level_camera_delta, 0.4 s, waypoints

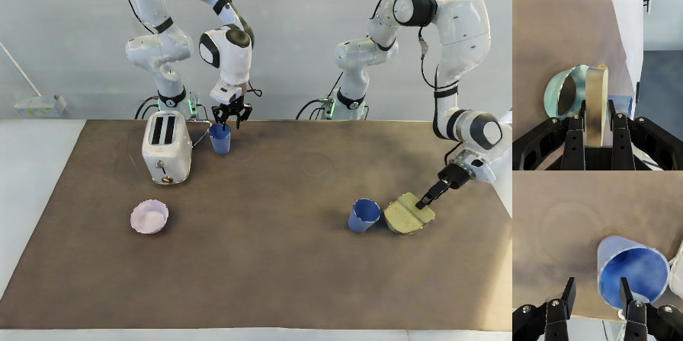R -85 771 741, -11 99 -2, -96 -12 -25, 48. L 520 799 432, -74 42 -52, -35 -91 -23, 30. Camera 891, 1 82 58, 100 -1 0

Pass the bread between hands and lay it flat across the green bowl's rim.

R498516500499501501499 L540490530521501473501
